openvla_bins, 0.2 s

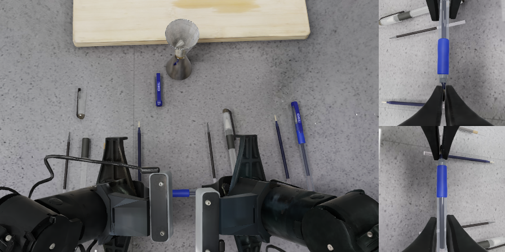R 30 90 654, -53 -3 85, -1 -100 -4, 9. L -54 91 661, 44 -4 90, 1 100 4, 1. Camera 718, 6 -30 -95

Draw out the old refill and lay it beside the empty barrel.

145 128 129 129 128 128 0 111 128 128 127 126 129 0
